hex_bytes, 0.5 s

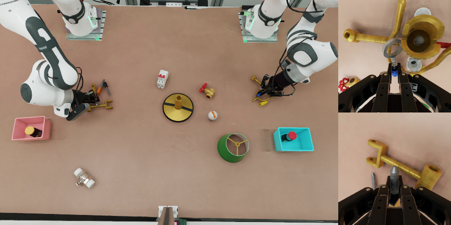R -378 998 427, 41 87 27, -80 49 -36, 15. L 471 995 468, -45 89 -10, 66 26 -71, 14. Camera 1027, 0 94 34, 100 0 0

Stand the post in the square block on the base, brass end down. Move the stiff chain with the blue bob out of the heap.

7E571D676800800800FFB80693537B6E86E7AB7FFF
